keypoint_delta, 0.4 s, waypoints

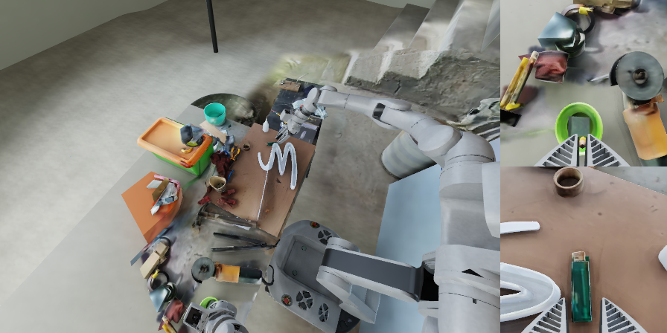R 168 973 781, -47 88 -8, -5 7 100, 32. L -125 813 -49, -30 95 12, 38 0 93, 6. Camera 1007, 0 85 52, 100 0 0

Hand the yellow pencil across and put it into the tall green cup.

R498509500502501493498500502 L477539513493499496497499507
